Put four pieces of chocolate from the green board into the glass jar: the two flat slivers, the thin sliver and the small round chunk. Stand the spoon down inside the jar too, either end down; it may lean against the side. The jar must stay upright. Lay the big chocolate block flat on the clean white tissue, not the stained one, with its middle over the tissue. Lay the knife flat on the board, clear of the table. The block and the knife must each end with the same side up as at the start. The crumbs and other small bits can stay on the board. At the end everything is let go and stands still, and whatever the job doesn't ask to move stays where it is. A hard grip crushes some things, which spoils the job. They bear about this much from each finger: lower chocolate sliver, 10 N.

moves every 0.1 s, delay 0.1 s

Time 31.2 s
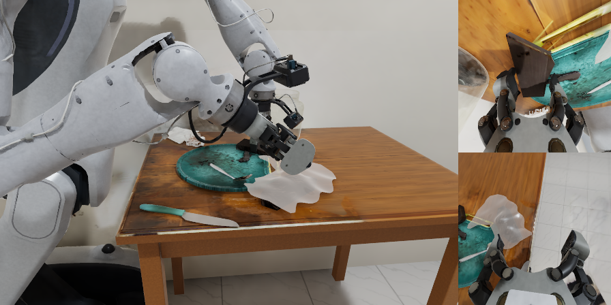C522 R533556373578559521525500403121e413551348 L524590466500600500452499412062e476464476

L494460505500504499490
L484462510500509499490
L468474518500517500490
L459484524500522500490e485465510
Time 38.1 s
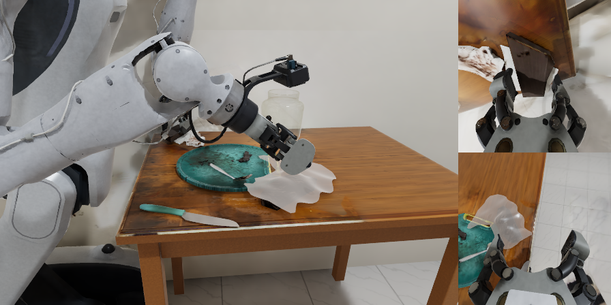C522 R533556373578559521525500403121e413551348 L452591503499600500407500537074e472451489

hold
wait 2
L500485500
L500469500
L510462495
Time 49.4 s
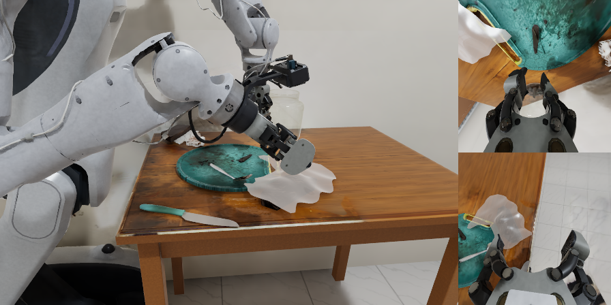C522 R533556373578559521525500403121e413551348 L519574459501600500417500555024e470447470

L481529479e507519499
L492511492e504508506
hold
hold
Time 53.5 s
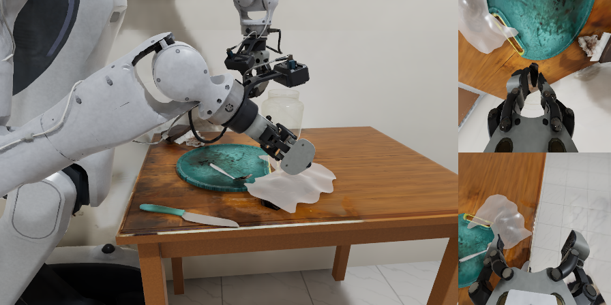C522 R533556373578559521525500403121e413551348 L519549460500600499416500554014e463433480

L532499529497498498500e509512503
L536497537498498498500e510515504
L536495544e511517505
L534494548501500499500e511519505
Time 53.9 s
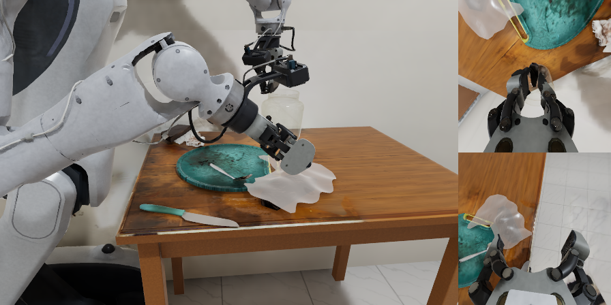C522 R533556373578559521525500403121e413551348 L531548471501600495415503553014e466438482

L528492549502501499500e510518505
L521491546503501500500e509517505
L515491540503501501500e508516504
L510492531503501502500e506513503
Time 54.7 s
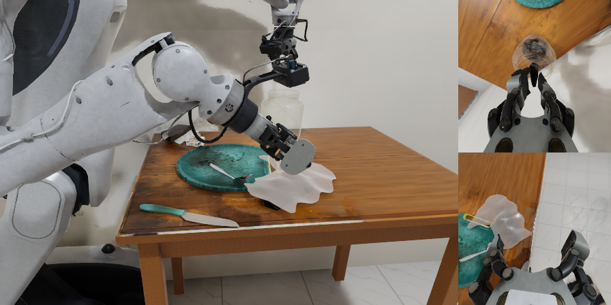C522 R533556373578559521525500403121e413551348 L542542495500600500417500555014e472448485

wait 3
L508508512
L515515523
L511532520
L505544509
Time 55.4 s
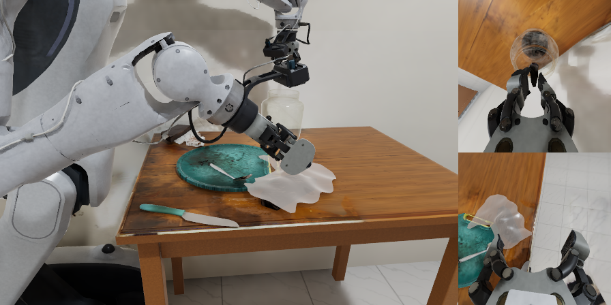C522 R533556373578559521525500403121e413551348 L546546500500600500417500556014e473454487

L500550501
L499550499
L499538499
L499528499
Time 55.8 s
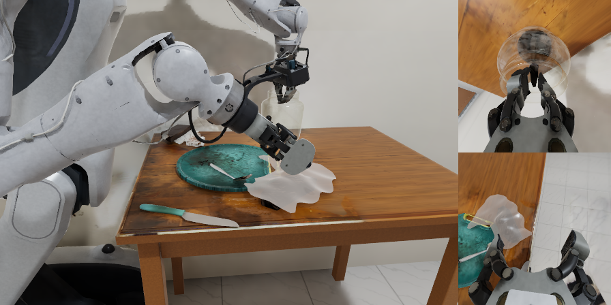C522 R533556373578559521525500403121e413551348 L546566501499600500417499556014e476467489

L501513500
L500505499
hold
hold
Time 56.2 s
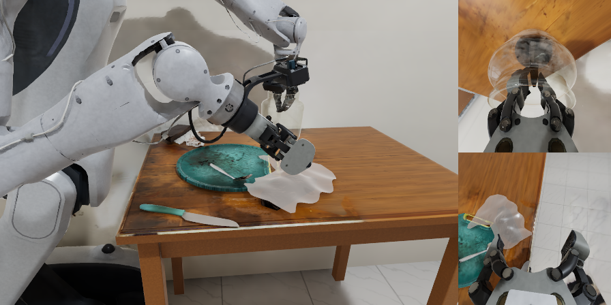C522 R533556373578559521525500403121e413551348 L546570501499600500417499556014e477471489

hold
L501499500500500500509
L501499500500500500509
L500500501500500500507
hold
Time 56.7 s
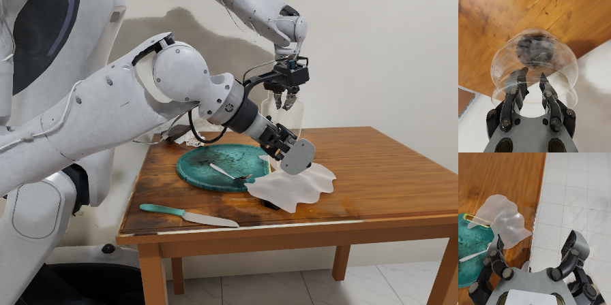C522 R533556373578559521525500403121e413551348 L547569501500600500417500556022e477471489

hold
hold
hold
L500474500
L500448500
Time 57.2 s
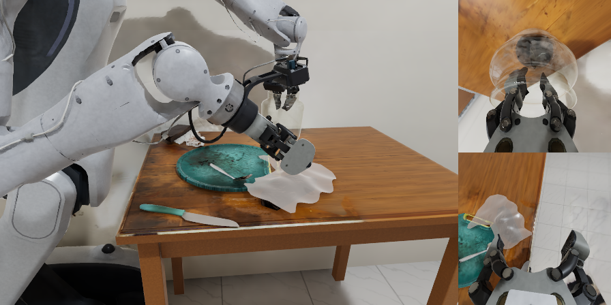C522 R533556373578559521525500403121e413551348 L546568501499600500417499555022e476469489

L499434495500497499500
L492438489499494499500
L475464472496487499500
L463487459494480499500
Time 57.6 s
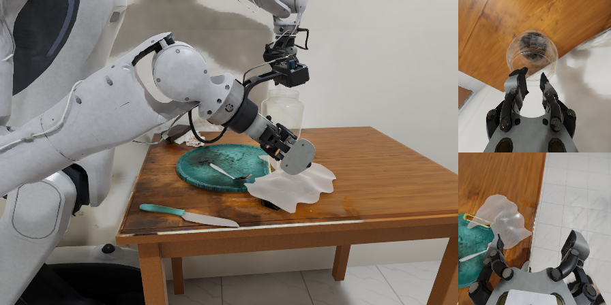C522 R533556373578559521525500403121e413551348 L543545497501600498411502546022e472449485

L453506451493478501500e479459475
L454511453493478501500e481469469
L455519459495478501500
L457524462495478501500
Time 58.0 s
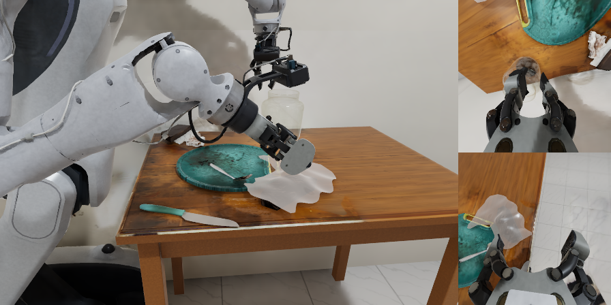C522 R533556373578559521525500403121e413551348 L527549479503599488402505518022e465436478

L458529461494478501500
L458532462494478501500e496496494
L458533462495478502500e500499502
L457533458493478502500
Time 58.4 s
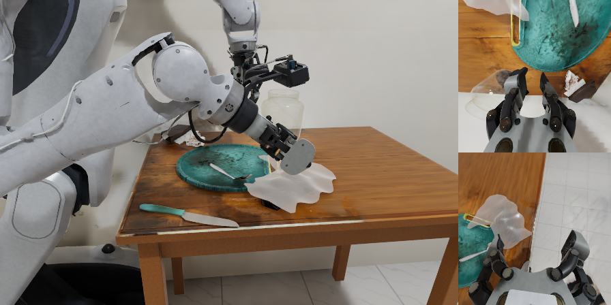C522 R533556373578559521525500403121e413551348 L510563462510598482402506480022e463434471

L457534458493479501500
L455535460494479502500e511515506
L456535460493479502500e516522512
L455534457492478502500
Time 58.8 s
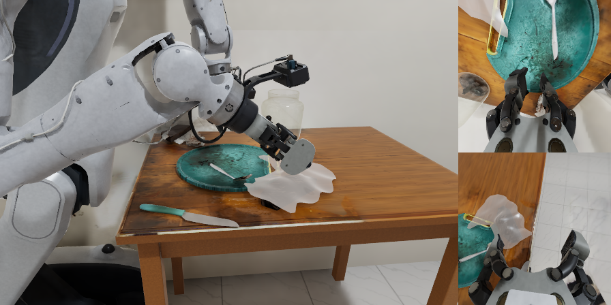C522 R533556373578559521525500403121e413551348 L496576447518596477414504449022e466438472

L470521474495488502500
L485507489498498503500e505508504
hold
hold
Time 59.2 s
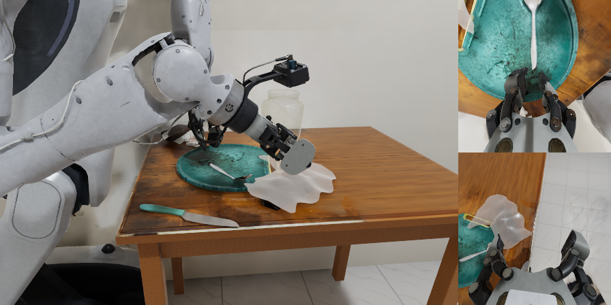C522 R533556373578559521525500403121e413551348 L488582440518595475420500440022e469444473

hold
hold
L502509497500500500506
L503517494500500500506
L503521494
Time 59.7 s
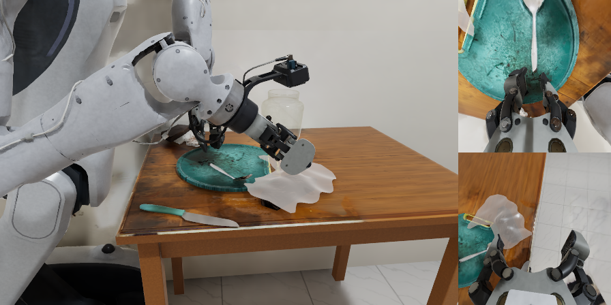C522 R533556373578559521525500403121e413551348 L489583439518595475420500440026e470446474

L504521495e510524508
L503518496e509522512
L501515495
L501510496
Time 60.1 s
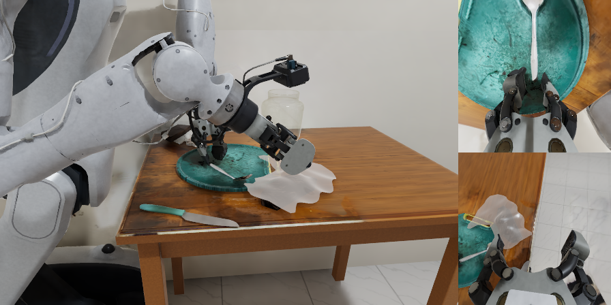C522 R533556373578559521525500403121e413551348 L490591437518595475420500440028e473454475

L501507498
L500504500e502506507
L500502501e502504507
hold
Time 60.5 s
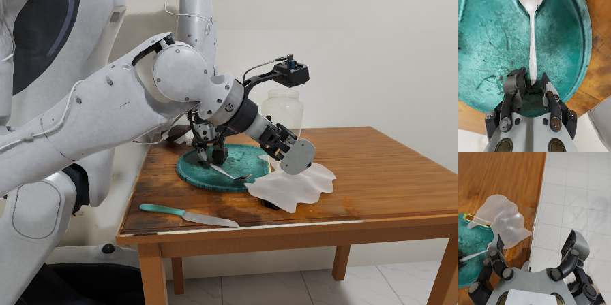C522 R533556373578559521525500403121e413551348 L491593436518595475420499440028e474457476

hold
hold
L500500501500500500479
L500500501500500500479
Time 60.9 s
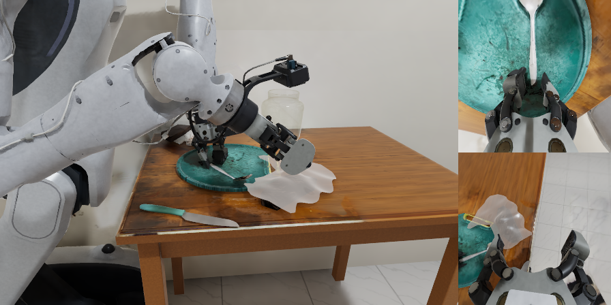C522 R533556373578559521525500403121e413551348 L490593436518595475420499440024e475457476

L500500501500500500487
L500500501500500500494
L500484501501501500494
L500468501501501500494
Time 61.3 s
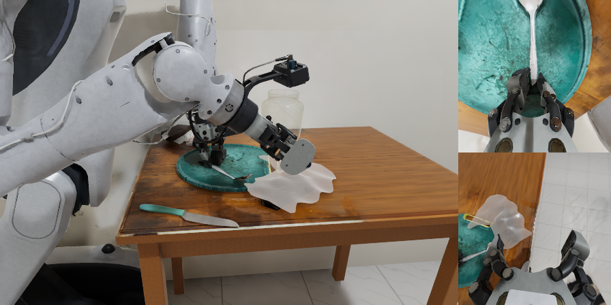C522 R533556373578559521525500403121e413551348 L490592437518595475420499440013e474455477

L505454502504504499490e484458506
L507449505509507498490e479454501
L511445506512510497490
L512443507514512497490
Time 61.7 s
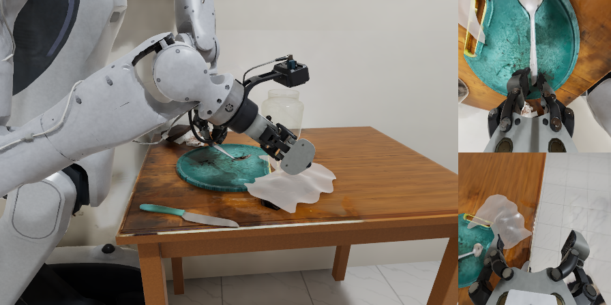C522 R533556373578559521525500403121e413551348 L491576439517597483416505446013e467441477

L513442509515513497490
L513442509515513497490
L513443509515513497490
L514443509515513496490e469473498
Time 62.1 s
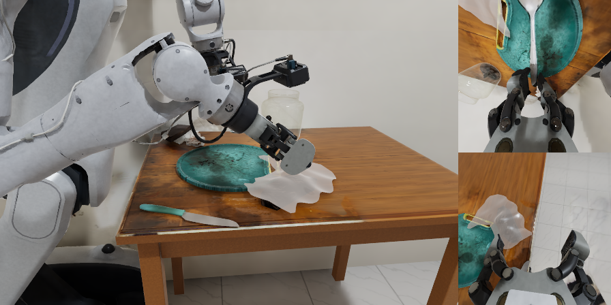C522 R533556373578559521525500403121e413551348 L495551445517598504407517467013e453423473

L514442509515513496490e470477500
L513442507515512497490
L510464503509507497490
L506487498502503498490
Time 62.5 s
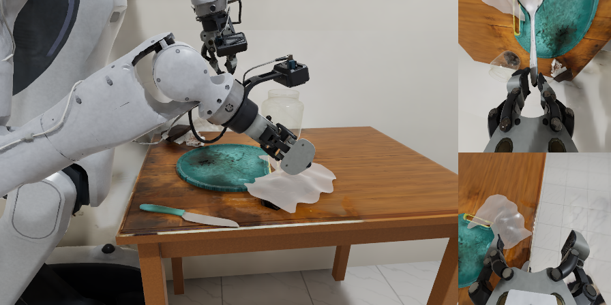C522 R533556373578559521525500403121e413551348 L499533449521596519404525484013e444416472

hold
hold
hold
L502500501e500500500
L507500506502502498490e501501500
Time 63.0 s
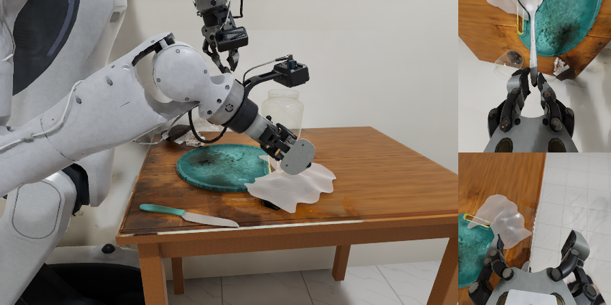C522 R533556373578559521525500403121e413551348 L500531448522595520404525486013e442415471

L514500513504504496490e502502499
L520500519506505496490e504503498
L526499526509507496490e506504497
L532498530511508495490e508505497
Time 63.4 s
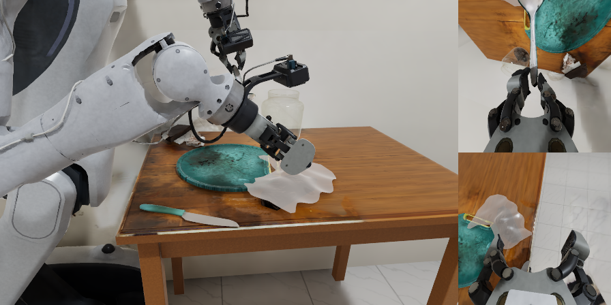C522 R533556373578559521525500403121e413551348 L507530454529592525405531495013e443416471

L535497535512509494490e508506497
L536495538514511494490e508506497
L537492541516512495490e509507497
L537490542518512496490e510508497
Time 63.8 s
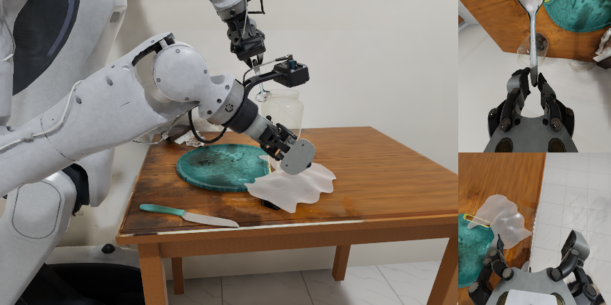C522 R533556373578559521525500403121e413551348 L522528469541583536409538516013e447418470

L536488543519512497490e510508496
L534487542519513498490e509508496
L533485542520513498490e509508496
L531483540521512499490e509508497
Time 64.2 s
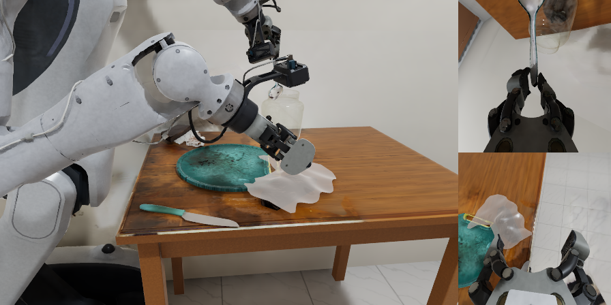C522 R533556373578559521525500403121e413551348 L537523486553570548417534544013e450421468

L528483537521511500490e509508497
L525483533519510500490e508508497
L521484529518509501490e506507497
L518484526517509502490e506506497
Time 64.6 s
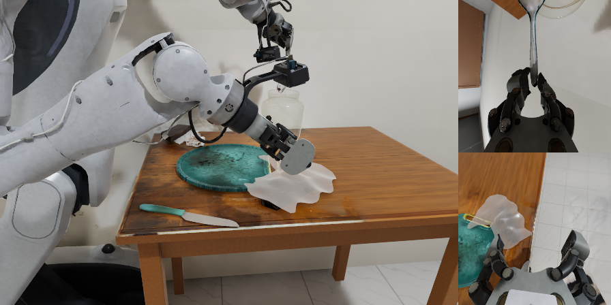C522 R533556373578559521525500403121e413551348 L549514501563552557427516566013e454424467

L515486521515507502490e505505497
L512488517512505501490e504505498
L509492511509504501490e503504498
L505495507505502501490e502502499
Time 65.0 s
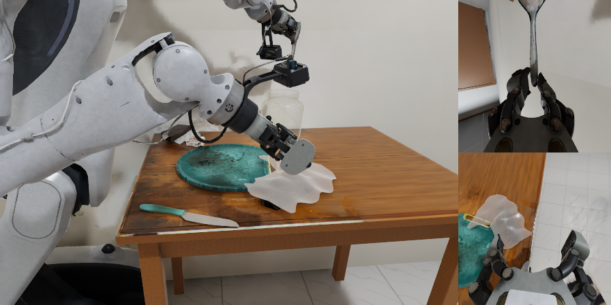C522 R533556373578559521525500403121e413551348 L554510507567544560433503574013e455426466

L502498503e501501500
hold
hold
hold
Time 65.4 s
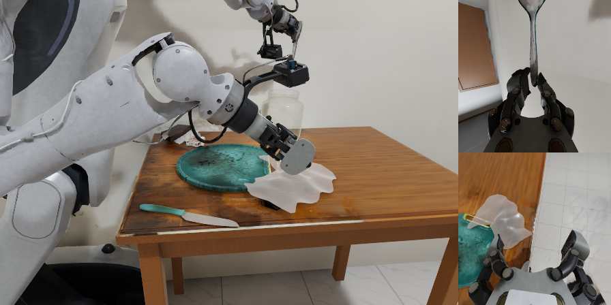C522 R533556373578559521525500403121e413551348 L555509508568543560433500575013e456427467

hold
R501497489 L498519499
R502494478 L496538497
R504492470 L494553496e525525516
R504491470 L495554496e526528521
R504492470 L495557496
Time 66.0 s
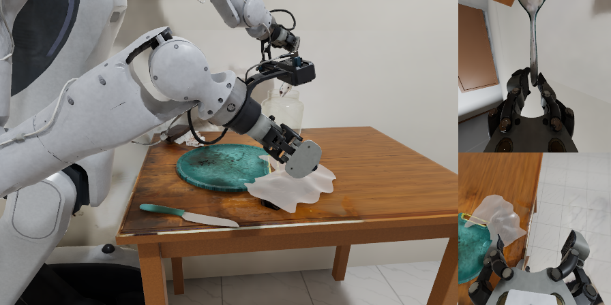C522 R534554366578559521526501403121e414550345 L554523508568541561433500575013e462434469

R504492470 L495556495
R504492470 L495553496
R504492470 L496551497e519538514
R504492469 L497536498e513529517
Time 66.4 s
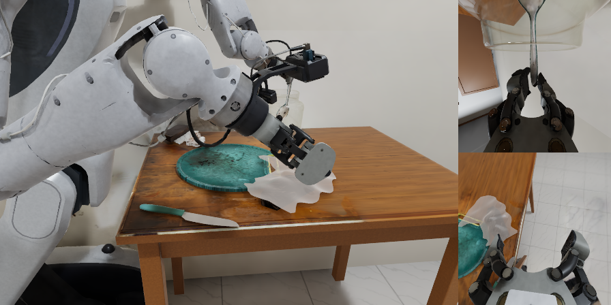C522 R535551355578559521526501403121e416549340 L553543506568542560434500575013e471447472

R504492469e504493480 L496525499
R503495481e502495485 L499509498
R501498491 L500503499
hold
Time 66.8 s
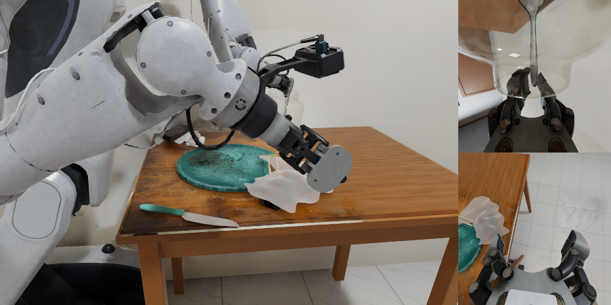C522 R536549346578559521526500403121e417547335 L552552506567543560433500575013e474454475

hold
hold
hold
L500500499500501500528
L500500499500501500528
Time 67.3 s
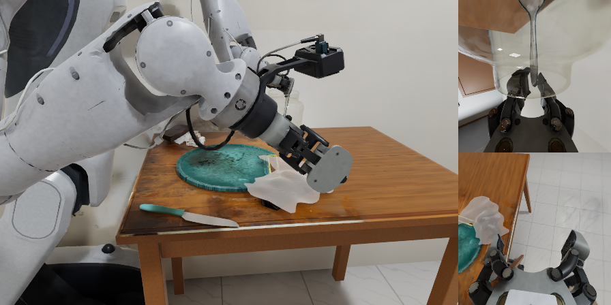C522 R536549346578559521526500403121e417547335 L552552506568543560434500575015e474455475

L499501500500500500522
L500500500500500500506
hold
hold
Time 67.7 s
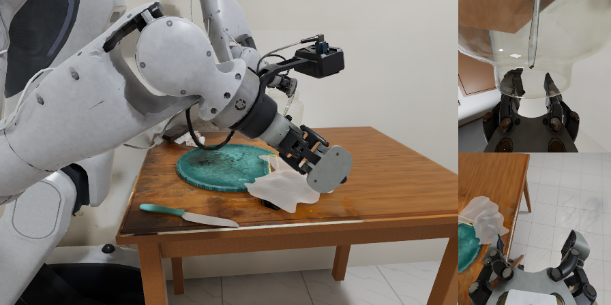C522 R536549346578559521526500403121e417547335 L552552506568543560434500575040e474454475

hold
L496487497
L492474493
L486468483498496499500
L481470475495492499500e488473502
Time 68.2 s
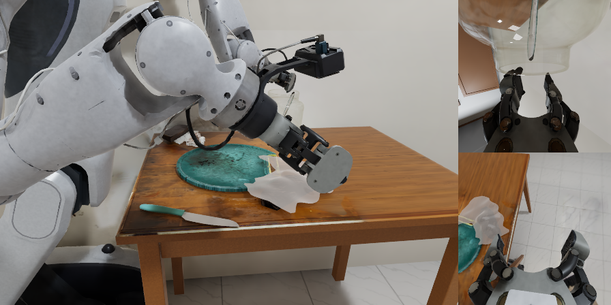C522 R536549346578559521526500403121e417547335 L550546504567543561433501574040e472449475

L474484459489486498500e493485500
L469497451484479497500
L467506443483478497500
L469505443484478497500
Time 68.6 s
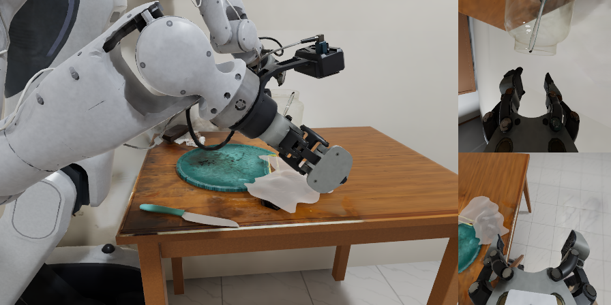C522 R536549346578559521526500403121e417547335 L538541489552552568417513554040e469443473

L467509444483478497500
L468511444483477497500
L467515446483477497500
L468517446483477497500
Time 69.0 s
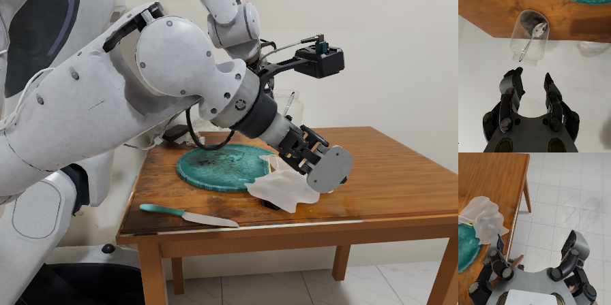C522 R536549346578559521526500403121e417547335 L524545467531566568405527518040e469446466

L467520448484477498500
L468522448484477498500
L468523448483478498500
L467523448483478498500
